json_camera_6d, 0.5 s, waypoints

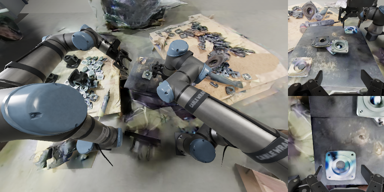R 149 -79 614, 4 38 93, 27 -90 35, 88. L -111 -237 624, 74 43 52, -27 89 -36, 88. Camera 567, -3 -38 -93
{"right": {"position": [0.149, -0.079, 0.614], "rotation": [-0.962, -0.238, 0.134, 0.270, -0.895, 0.354], "gripper": 0.088}, "left": {"position": [-0.111, -0.237, 0.624], "rotation": [0.620, -0.126, -0.775, -0.267, 0.895, -0.358], "gripper": 0.088}}

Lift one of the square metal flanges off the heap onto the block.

{"right": {"position": [0.127, -0.136, 0.552], "rotation": [-0.962, -0.238, 0.132, 0.270, -0.896, 0.353], "gripper": 0.088}, "left": {"position": [-0.111, -0.237, 0.624], "rotation": [0.619, -0.126, -0.775, -0.267, 0.895, -0.358], "gripper": 0.088}}
